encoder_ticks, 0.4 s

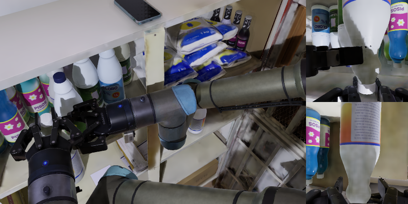R joints 122 -64 98 -209 -49 -3, 439 428 206, 27 96 -7, -96 27 0, 65. L joints 123 -93 126 -209 -136 3, 452 442 260, 97 -22 -5, 22 98 0, 30. Camera 20 443 712, 57 -36 -74, -54 -84 0
3440,1319,3166,-332,1489,2011,65,3449,994,3476,-334,498,2087,30

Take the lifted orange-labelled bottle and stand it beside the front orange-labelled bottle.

3445,1327,3155,-328,1484,2012,66,3445,991,3482,-333,497,2086,0
